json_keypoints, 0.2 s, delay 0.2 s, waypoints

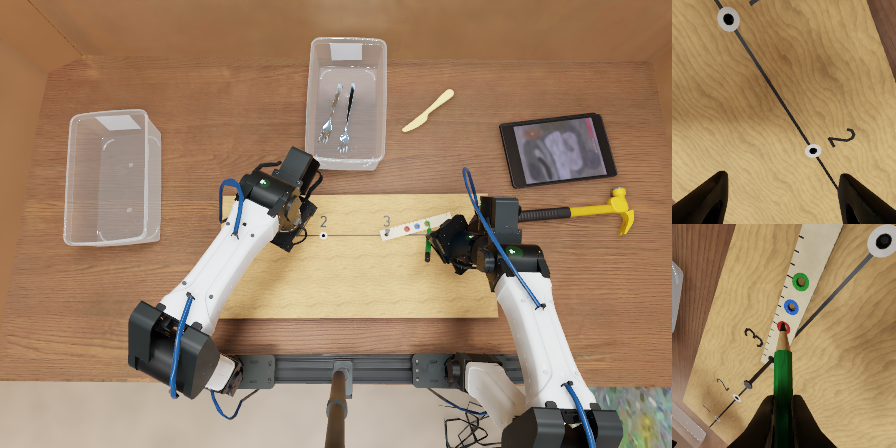R 279 -188 118, 29 42 -86, -73 -48 -49, 10. L 301 105 129, 0 -1 -100, 85 -52 0, 58. Camera 145 0 919, 20 2 -98, 0 -100 -2
{"right": {"points": [243.6, -239.2, 220.9, 289.7, -181.1, 125.4, 268.0, -195.4, 110.8]}, "left": {"points": [301.2, 105.6, 249.4, 334.6, 84.7, 129.6, 267.9, 125.2, 129.3]}}

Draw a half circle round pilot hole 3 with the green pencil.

{"right": {"points": [172.5, -220.1, 177.4, 240.4, -198.5, 80.4, 237.1, -217.7, 75.8]}, "left": {"points": [301.5, 105.0, 248.4, 335.0, 84.2, 128.5, 268.1, 125.1, 128.3]}}
